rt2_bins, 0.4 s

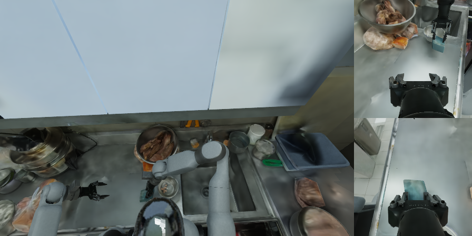R 286 158 445, -17 42 -89, 99 8 -15, 40. L 310 400 514, 28 -60 -75, -91 -42 0, 77. Camera -65 -51 1569, 68 -3 -73, -5 -100 -1

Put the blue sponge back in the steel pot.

0 150 54 158 135 121 97 193 128 128 128 128 128 128 59
